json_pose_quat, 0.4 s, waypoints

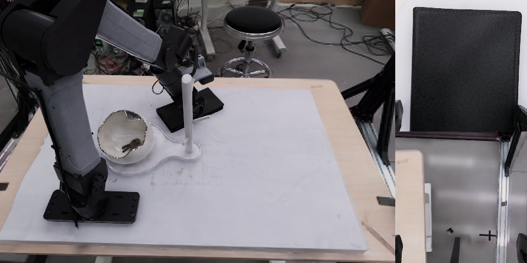R 273 -446 318, 47 0 -88, -2 -100 -1, 98. L 325 197 29, 26 -35 -90, -83 -56 -2, 97. Camera -223 165 563, 63 1 -77, 3 -100 1
{"right": {"position": [0.273, -0.446, 0.318], "rotation": [0.001, -0.970, 0.012, -0.244], "gripper": 0.098}, "left": {"position": [0.325, 0.197, 0.029], "rotation": [0.096, 0.858, -0.462, 0.203], "gripper": 0.097}}

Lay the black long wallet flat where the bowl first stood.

{"left": {"position": [0.315, 0.194, 0.037], "rotation": [0.044, 0.868, -0.447, 0.214], "gripper": 0.098}}
